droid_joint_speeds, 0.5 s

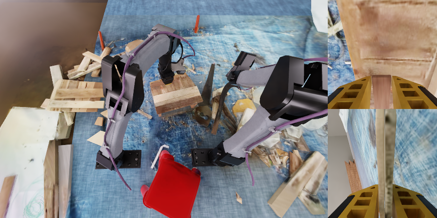R joints -17 120 65 24 27 106, 485 -456 106, 60 -65 -47, -32 35 -88, 11. L joints -29 140 129 -80 6 45, 405 -10 112, -5 -9 -99, -96 -28 8, 23. Camera 56 20 596, 34 -2 -94, -2 -100 1

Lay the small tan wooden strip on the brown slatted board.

[0.00, 0.00, 0.00, 0.00, 0.00, 0.00, 1.00, 0.00, -0.01, -0.01, 0.00, -0.01, 0.00, 1.00]
